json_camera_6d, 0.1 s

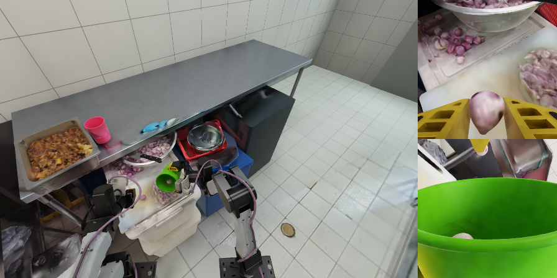R -180 180 852, -100 4 5, -5 -94 -34, 90. L -354 226 789, -7 -20 98, 100 -3 7, 26. Camera 877, 1 -70 -71
{"right": {"position": [-0.180, 0.180, 0.852], "rotation": [-0.038, 0.346, -0.937, -0.054, -0.937, -0.344], "gripper": 0.090}, "left": {"position": [-0.354, 0.226, 0.789], "rotation": [-0.014, -0.979, -0.204, 0.997, -0.028, 0.067], "gripper": 0.026}}

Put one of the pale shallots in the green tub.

{"right": {"position": [-0.180, 0.180, 0.852], "rotation": [-0.036, 0.346, -0.938, -0.055, -0.937, -0.344], "gripper": 0.049}, "left": {"position": [-0.300, 0.236, 0.755], "rotation": [0.065, -0.993, -0.099, 0.996, 0.070, -0.058], "gripper": 0.022}}
